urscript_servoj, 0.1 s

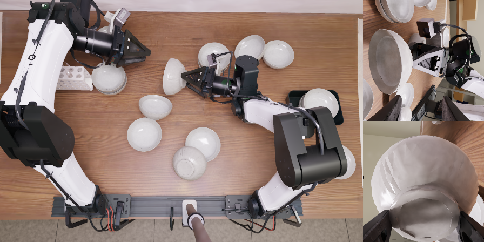R joints 10 107 47 36 -61 61, 381 -23 141, 27 94 -20, 7 -23 -97, 56. L joints 0 116 109 -77 62 1, 399 97 253, 4 -88 -47, -11 -47 88, 37. Camera 59 -4 785, 28 -1 -96, 1 -100 1
servoj([0.1828, 1.8749, 0.8281, 0.6215, -1.0587, 1.0616]) # right
rq_move(106) # right
servoj([-0.0023, 2.0162, 1.8987, -1.3491, 1.0776, 0.0246]) # left
rq_move(157) # left

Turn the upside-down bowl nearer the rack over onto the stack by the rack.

servoj([0.1865, 1.8974, 0.7978, 0.9300, -1.1054, 1.2126]) # right
rq_move(212) # right
servoj([-0.0046, 2.0252, 1.8572, -1.2841, 1.1796, -0.0269]) # left
rq_move(155) # left
